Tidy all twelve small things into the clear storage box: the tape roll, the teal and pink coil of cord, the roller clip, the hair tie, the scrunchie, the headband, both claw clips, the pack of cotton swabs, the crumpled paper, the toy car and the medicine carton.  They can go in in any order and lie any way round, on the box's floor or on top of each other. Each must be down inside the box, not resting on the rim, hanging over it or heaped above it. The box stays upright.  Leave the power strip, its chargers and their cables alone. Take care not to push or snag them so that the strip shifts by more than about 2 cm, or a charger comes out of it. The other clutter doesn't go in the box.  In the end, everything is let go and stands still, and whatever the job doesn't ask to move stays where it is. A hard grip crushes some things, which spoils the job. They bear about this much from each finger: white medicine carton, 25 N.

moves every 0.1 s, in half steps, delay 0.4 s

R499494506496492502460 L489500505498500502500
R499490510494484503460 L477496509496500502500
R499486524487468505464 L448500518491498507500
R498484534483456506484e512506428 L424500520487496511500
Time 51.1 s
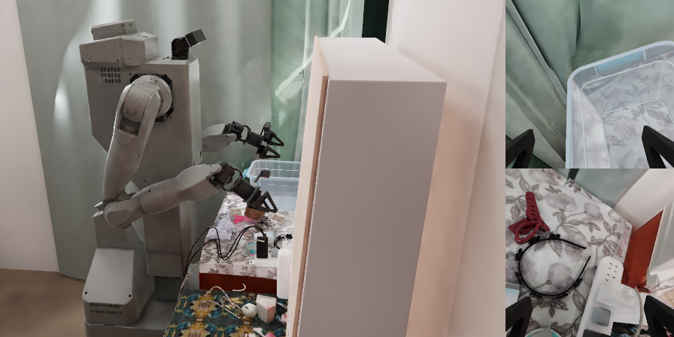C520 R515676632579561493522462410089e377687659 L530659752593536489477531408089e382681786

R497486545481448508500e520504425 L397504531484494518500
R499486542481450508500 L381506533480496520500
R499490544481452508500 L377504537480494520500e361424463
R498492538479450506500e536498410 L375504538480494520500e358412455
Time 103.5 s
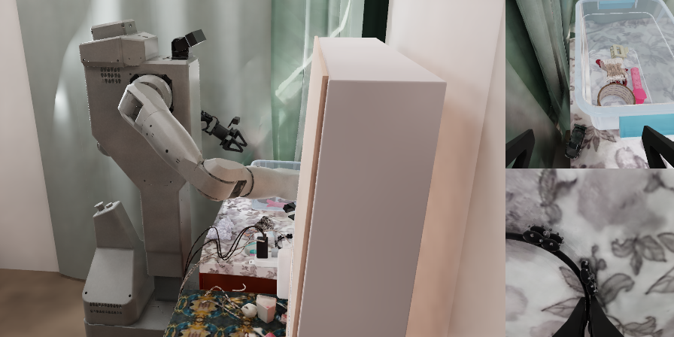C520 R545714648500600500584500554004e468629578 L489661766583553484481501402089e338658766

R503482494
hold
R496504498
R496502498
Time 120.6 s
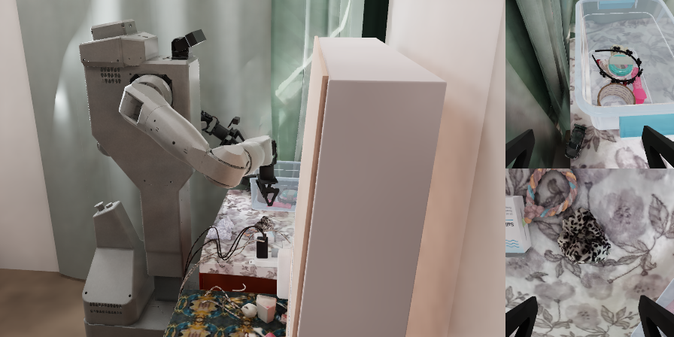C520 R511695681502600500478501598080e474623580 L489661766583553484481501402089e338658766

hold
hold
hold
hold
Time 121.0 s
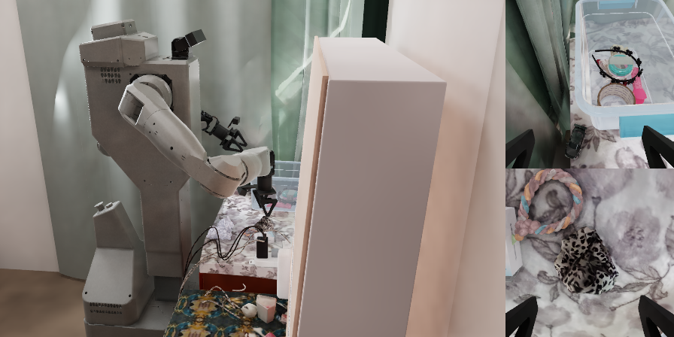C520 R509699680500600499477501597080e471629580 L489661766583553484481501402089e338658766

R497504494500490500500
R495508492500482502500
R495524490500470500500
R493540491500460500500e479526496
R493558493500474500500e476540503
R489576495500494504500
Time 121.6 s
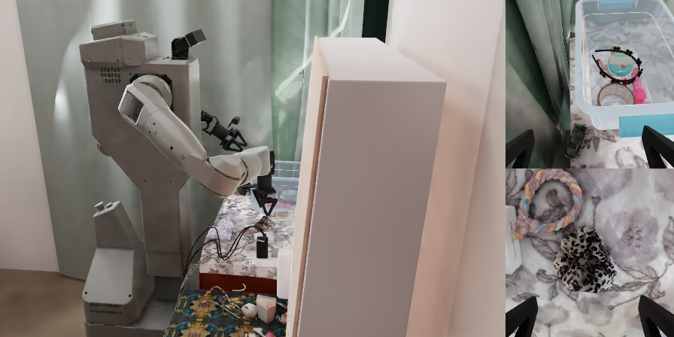C520 R509699680500600500472500596080e470629580 L489661766583553484481501402089e338658766

R490564497
R496542500
R496520504500500500460
R499506508500498500460
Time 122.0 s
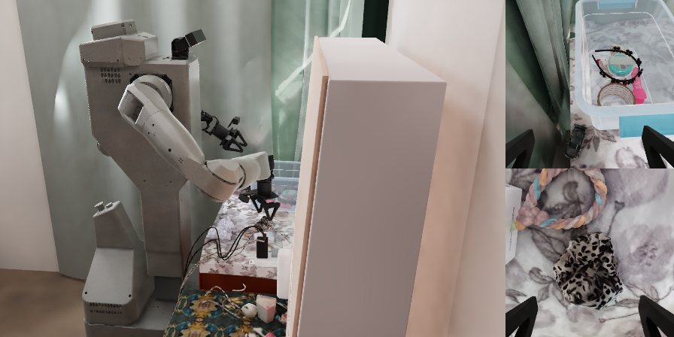C520 R509706679501600500455500589080e468632579 L489661766583553484481501402089e338658766

R498502504500498500460
R500500504500500500460
R500500504500500500460
R500500504500500500460
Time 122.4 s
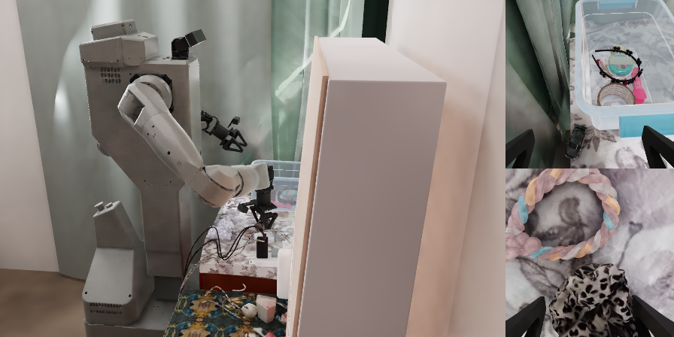C520 R508714677499600499456500590057e466635580 L489661766583553484481501402089e338658766

hold
R500484502
R500466500
R502448500
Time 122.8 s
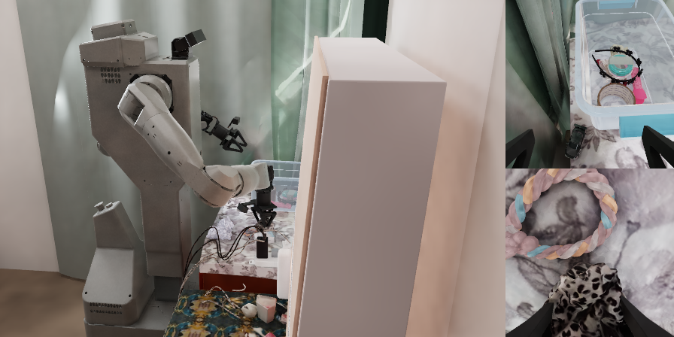C520 R508714677499600500456500590046e466635580 L489661766583553484481501402089e338658766

R506438499
R508460497
R507484493
R503498494
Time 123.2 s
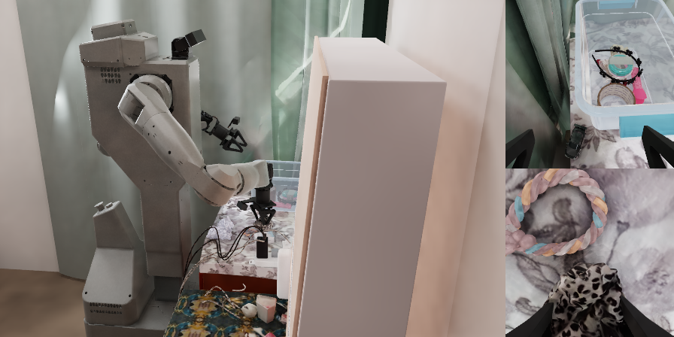C520 R507711678498600500455500590046e467634580 L489661766583553484481501402089e338658766

R499504494
R499502494
R499502494
R499502494
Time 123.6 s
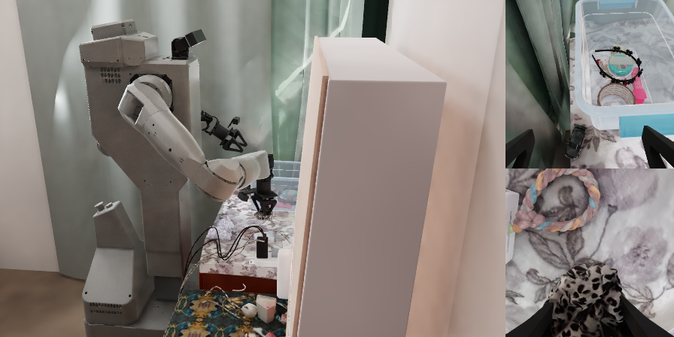C520 R508703680500600501455500589046e469631580 L489661766583553484481501402089e338658766

hold
hold
hold
hold
R500482500
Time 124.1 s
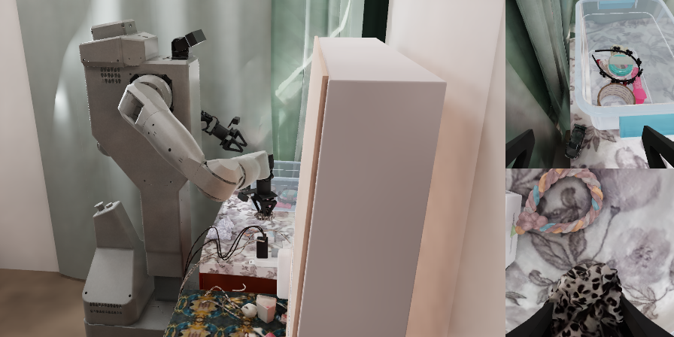C520 R508703679500600500455500589046e469631579 L489661766583553484481501402089e338658766

R500466500
R507424507502506498490
R518386514502514496490
R538368534502520496490
R554372549502522496490
R564394572502520496490
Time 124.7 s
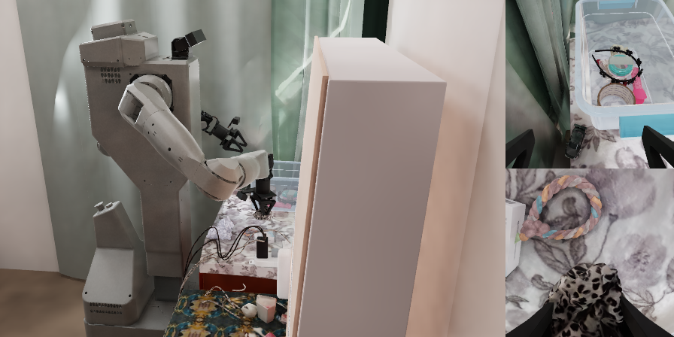C520 R507701678498600499457500590046e469629579 L489661766583553484481501402089e338658766

R566408589502518496490
R568434591500516498490e583442584
R566448591502516498490e578440586
R574462589500516496490
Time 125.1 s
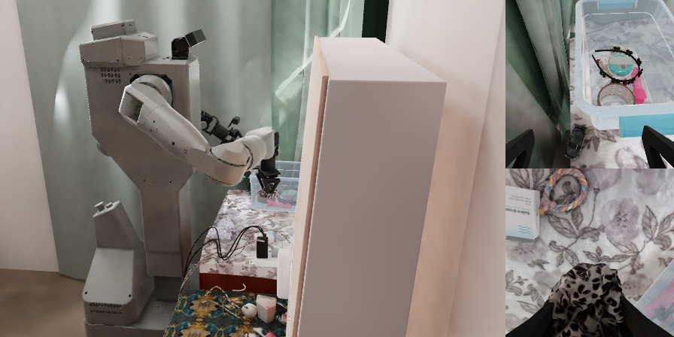C520 R513678683498600500472500596046e477619582 L489661766583553484481501402089e338658766

R577470594502516496490
R567494595502514498490
R560514590500514500490e543492596
R558538586500516500490e535502597
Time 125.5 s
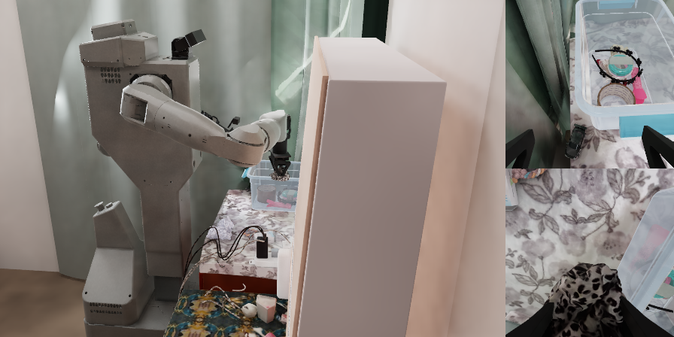C520 R526667698499600499485501599046e491611596 L489661766583553484481501402089e338658766

R560552586500518500490
R548578575502520500490
R535606563502520500490
R510614535500514502490
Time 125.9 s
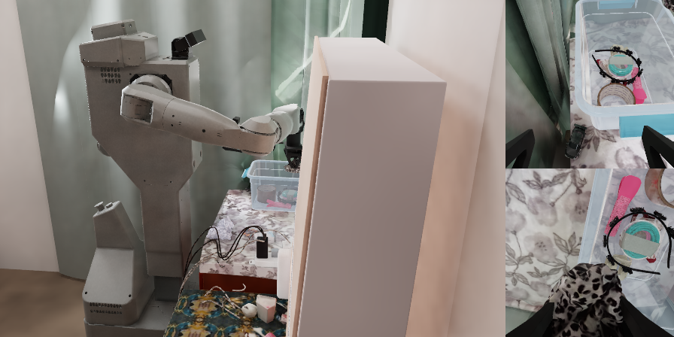C520 R541669715499600499499501600046e500610616 L489661766583553484481501402089e338658766

R498600520500510502490e480578534
R501564506e480564516
R499544506
R498526504
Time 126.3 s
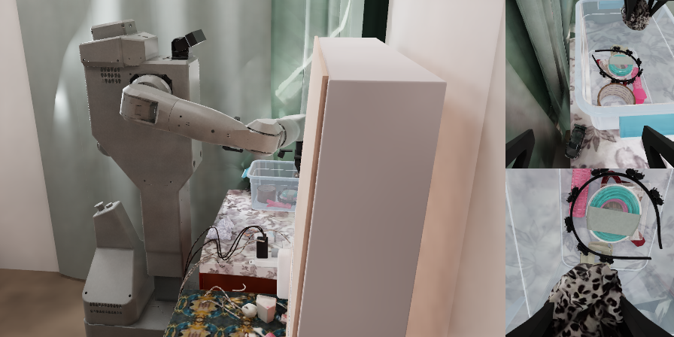C520 R550683727500600500511500599046e502616629 L489661766583553484481501402089e338658766

R500510504
R503500506502500498520
R501498508500498500520e496512504
R501496506500498500519e496510504
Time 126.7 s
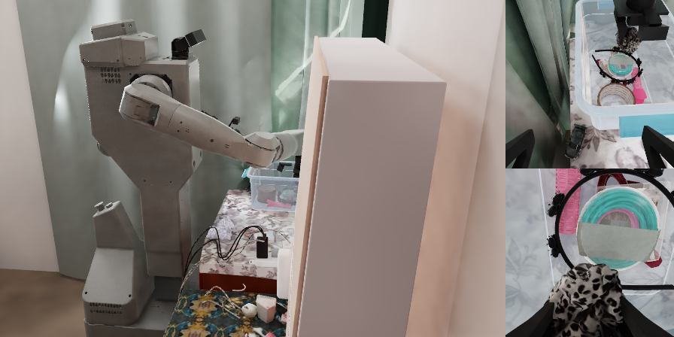C520 R549697727499600500515500599046e499626632 L489661766583553484481501402089e338658766

R499498506
R497500506
R500498504
R502496504
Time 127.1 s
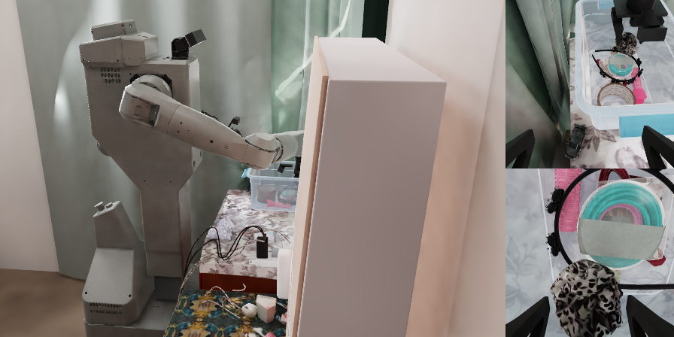C520 R550697727500600500516500599062e499627632 L489661766583553484481501402089e338658766

hold
hold
hold
hold
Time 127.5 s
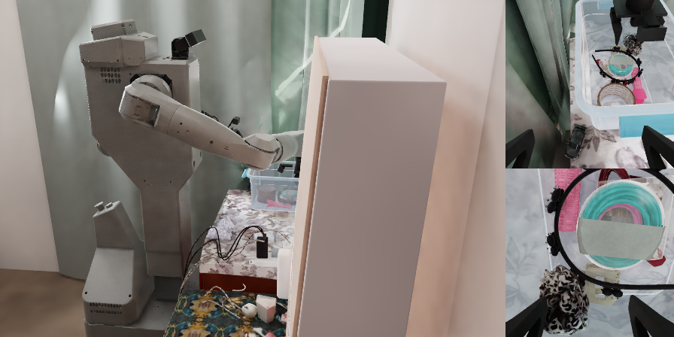C520 R550697727499600500515500599065e499628633 L489661766583553484481501402089e338658766

hold
R498476500
R498452500
R489404489503500506500
R483368478503500510500
R466374445501500512525
R447402423501500510525
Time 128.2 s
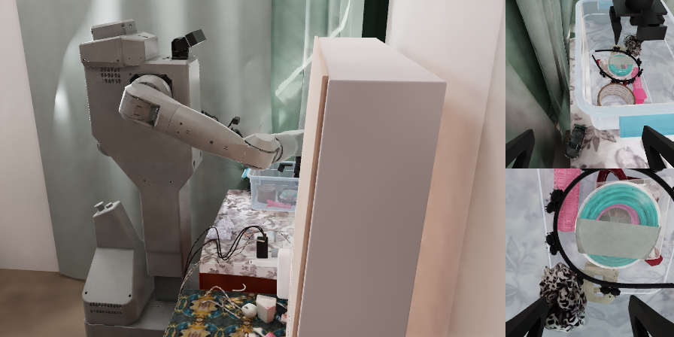C520 R549695728499600500515500599065e499627632 L489661766583553484481501402089e338658766

R428446407501502512515e488438389
R417478402499502512500e480440386
R419488398499500510500
R421486402501500510500
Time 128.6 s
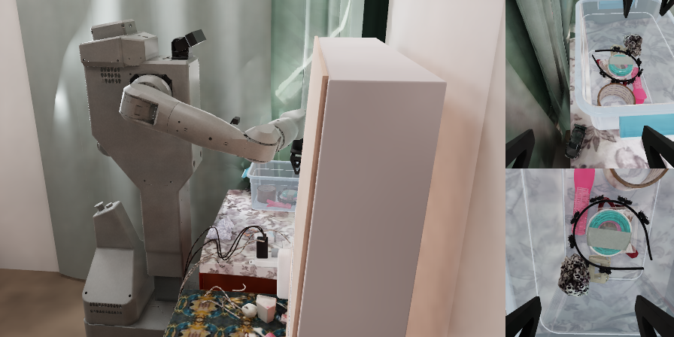C520 R543671724492600502513499599081e500619625 L489661766583553484481501402089e338658766

R417508402501502512500
R409524405500502514500e443490402
R405536406500502516500e437494404
R411532407502502514500
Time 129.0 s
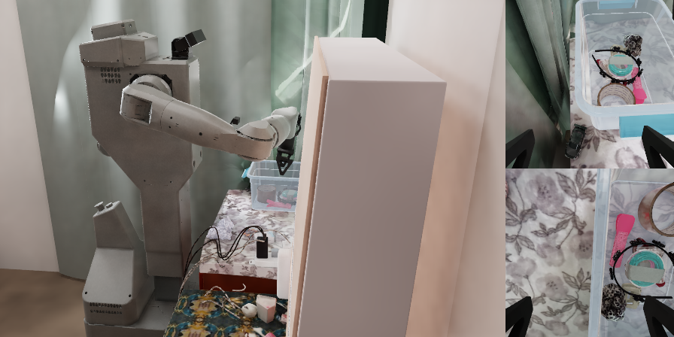C520 R526667708484599502511499599088e496612605 L489661766583553484481501402089e338658766

R418532408503502512500
R411542407502500514500
R406554408500500516500
R406554412502500514500
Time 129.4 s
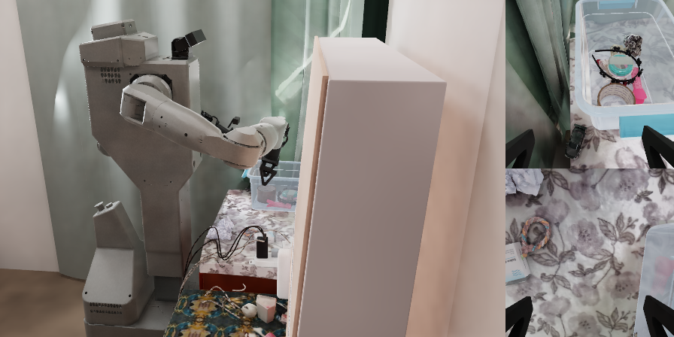C520 R508672690475597502511501599088e485611587 L489661766583553484481501402089e338658766

R413556417502502514500e398536433
R415560421502502514500e395540441
R440546448501502510500e426534464
R463530470499502508500
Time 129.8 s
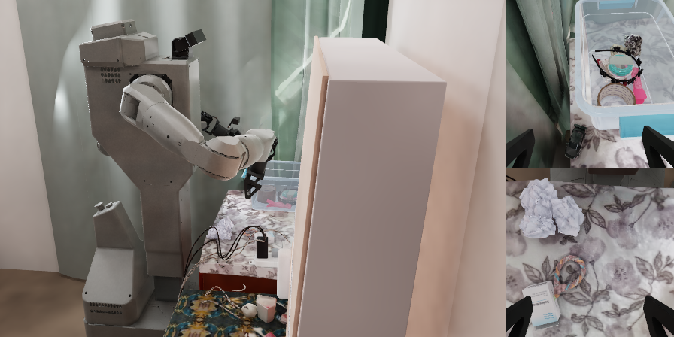C520 R491679674466594503510500600088e470614572 L489661766583553484481501402089e338658766

R487508491
R504496502
R502498502
hold
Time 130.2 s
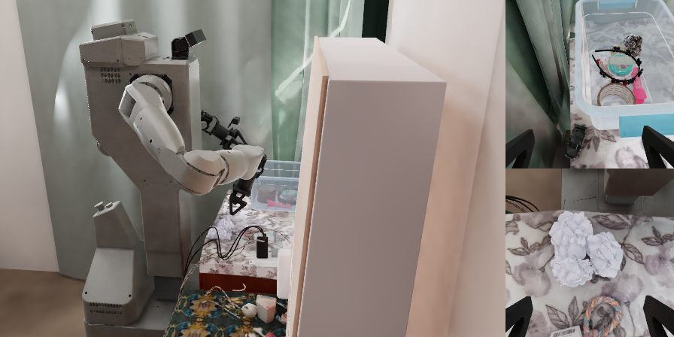C520 R478689662460591505511500599088e455619563 L489661766583553484481501402089e338658766

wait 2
R494516505
R489534509
R477566509
R462592506e467564512
R460590502e461568510
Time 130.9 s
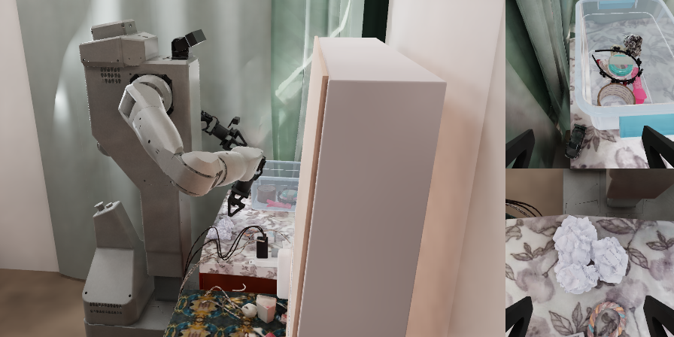C520 R477689661459591505511500599088e454620563 L489661766583553484481501402089e338658766

R462584506e461564510
R466568504
R472544505
R492516501500500500495
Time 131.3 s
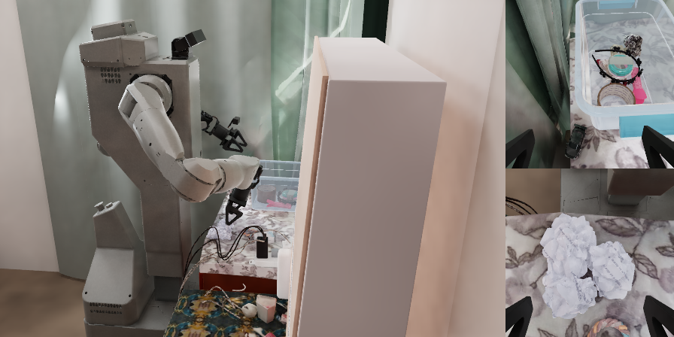C520 R475700663461592504510500599088e452626564 L489661766583553484481501402089e338658766

R502504502502500498495
R500500502502500500492
R500500500500502500492
R500500498500502500492
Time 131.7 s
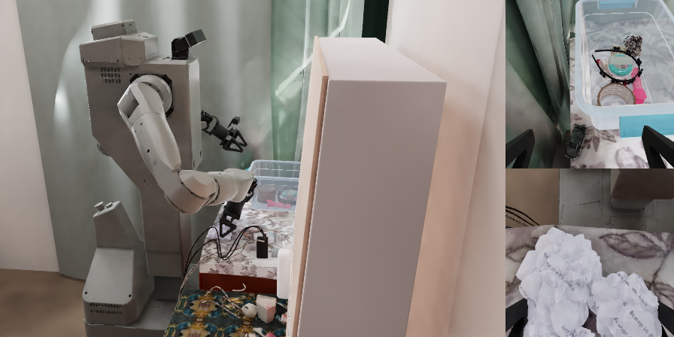C520 R469712663459591504511501599088e447633566 L489661766583553484481501402089e338658766

R500500498500500500492
R500500500500500500492
R500500500500500500492
R500500500500500500492
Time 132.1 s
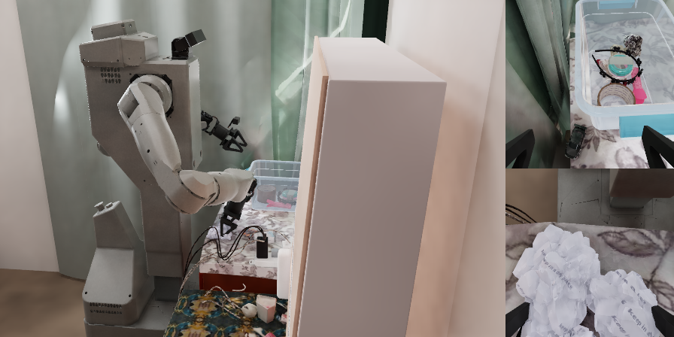C520 R469712663459591504510500599076e447634566 L489661766583553484481501402089e338658766

R500500500500500500495
R500500500500500500495
R500484500500500500506
R500468500
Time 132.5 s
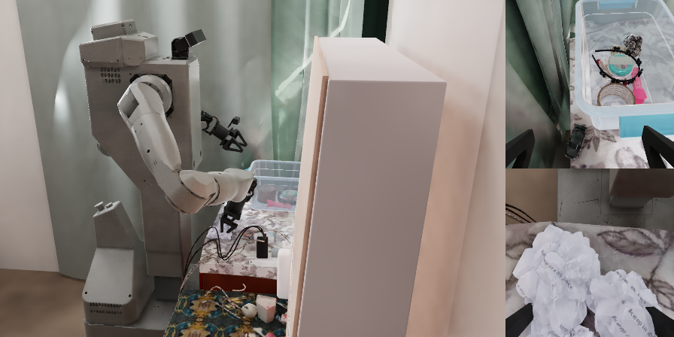C520 R470712663459591504511500599070e448634566 L489661766583553484481501402089e338658766

R500450500e495492492
R504442498e495486490
R498466496
R494490497
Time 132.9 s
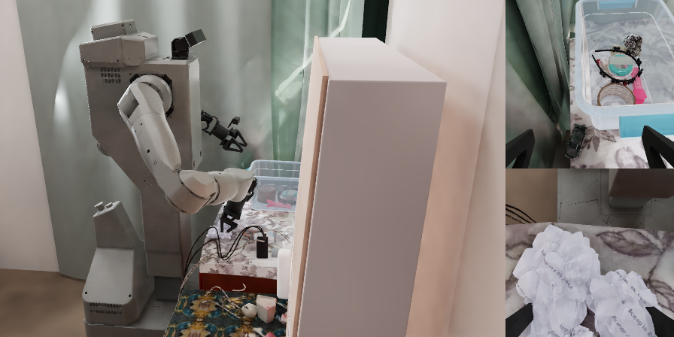C520 R469709664459591505510499599070e448633565 L489661766583553484481501402089e338658766

R498500496
R498502496
R498502496
R498502496
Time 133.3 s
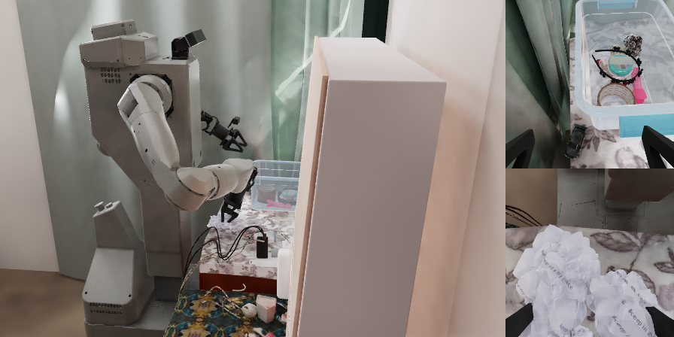C520 R470701665461592505510498600070e448631565 L489661766583553484481501402089e338658766

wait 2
R502480502
R503460506
R517430522
R531406541502502498500
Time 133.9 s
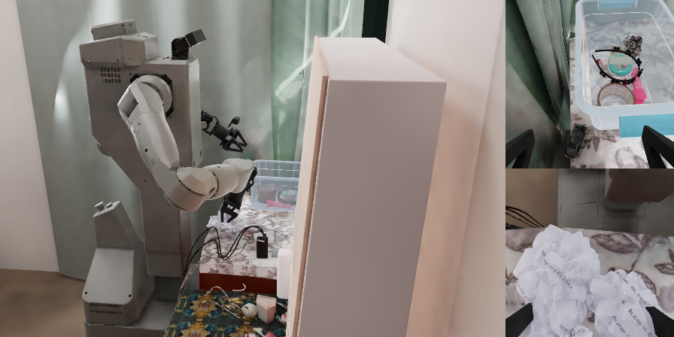C520 R470701664460592505510499600070e448631564 L489661766583553484481501402089e338658766

R547402561
R549410579e604460549
R552422589e613454560
R560422592e616448570
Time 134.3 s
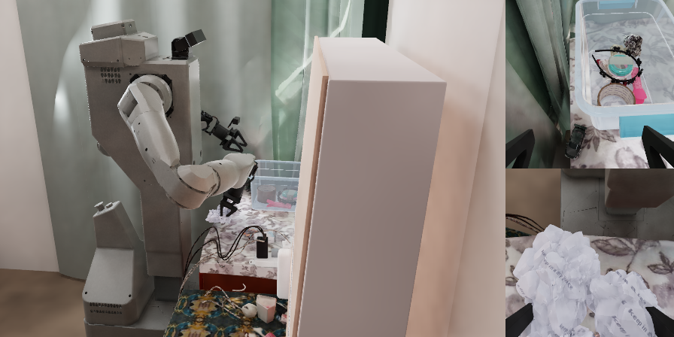C520 R470693665458591504512501599070e450629565 L489661766583553484481501402089e338658766

R571422601e617450582
R570428605501498494500e610452589
R561446600
R558458594
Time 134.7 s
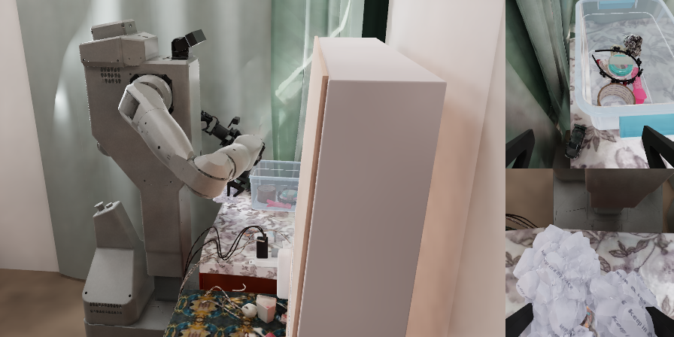C520 R477678677458590505512501599070e465624572 L489661766583553484481501402089e338658766

R552470593500500500500e574462587
R550474593e570454587
R558476594
R563480598
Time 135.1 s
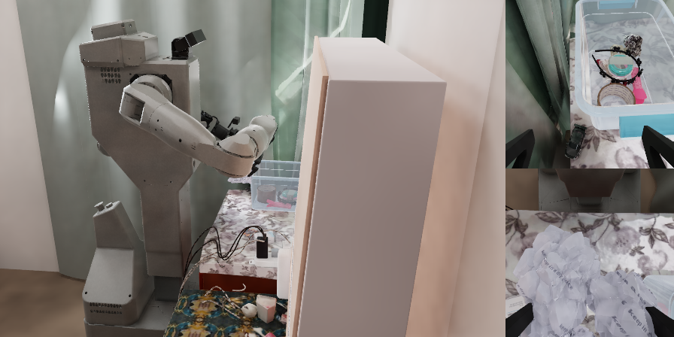C520 R491666695460592506513500599070e484615587 L489661766583553484481501402089e338658766

R555502597
R549518595e539490596
R546542594502500500500e532500595
R546560590
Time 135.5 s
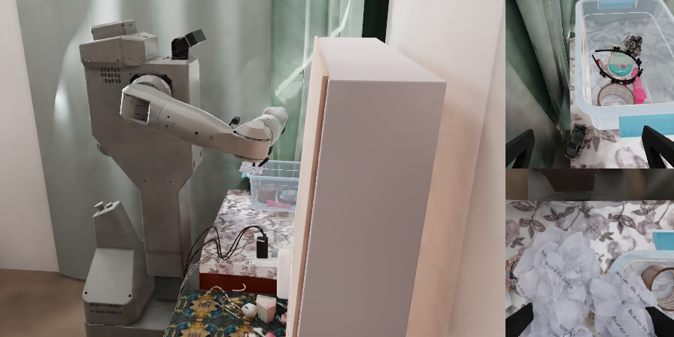C520 R504661713460592506515500599070e496610606 L489661766583553484481501402089e338658766

R538586572
R522614558
R501616532
R494596519e477576529
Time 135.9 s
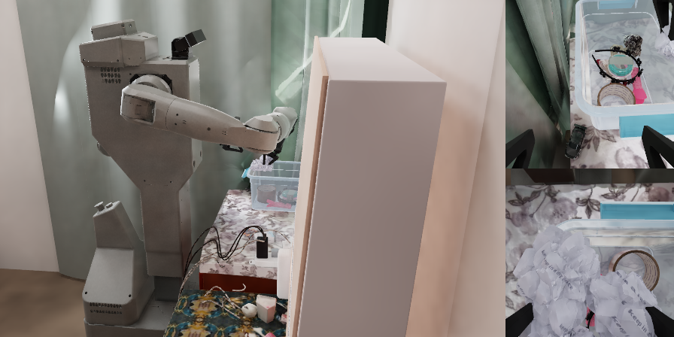C520 R512668727459591506515501599070e502611621 L489661766583553484481501402089e338658766

R495560511e477562515
R497542506
R496526502
R500512504
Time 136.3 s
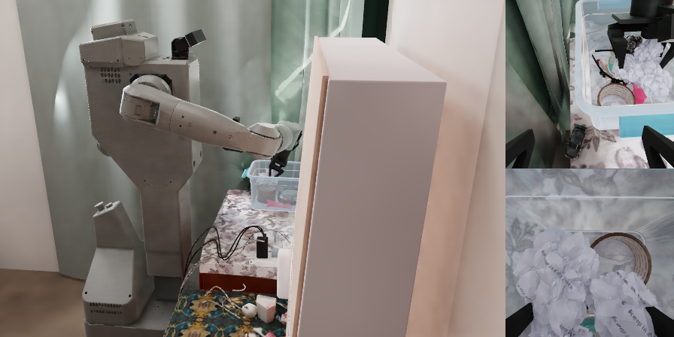C520 R517688737460591506514500599070e502620633 L489661766583553484481501402089e338658766

R500502504500500500514
R500500504500500500513e496510500
R498500504502500498509e496510500
R498500504
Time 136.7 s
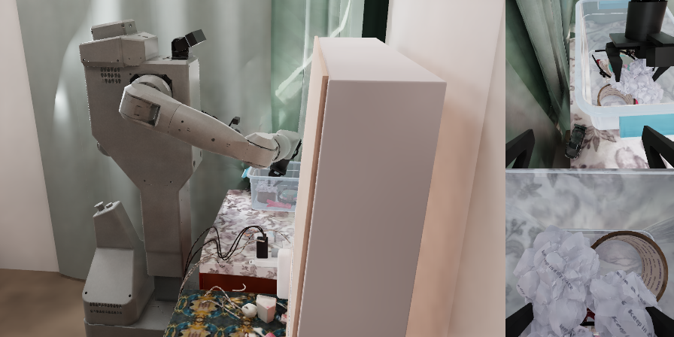C520 R517695737459591506515500599070e499627634 L489661766583553484481501402089e338658766

hold
R498500504
hold
hold
